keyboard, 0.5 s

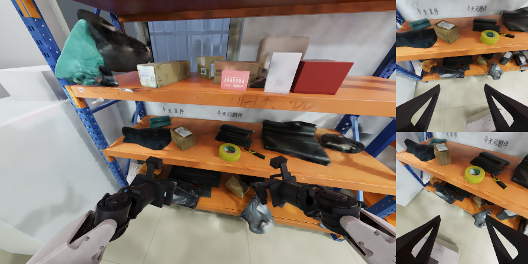R 241 413 286, -26 59 76, 94 0 33, 89. L -129 409 283, 24 58 78, 95 1 -30, 89. Base. Camera 608, 0 55 83, 100 0 0

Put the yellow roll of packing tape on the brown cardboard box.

B 25 5 -0.5
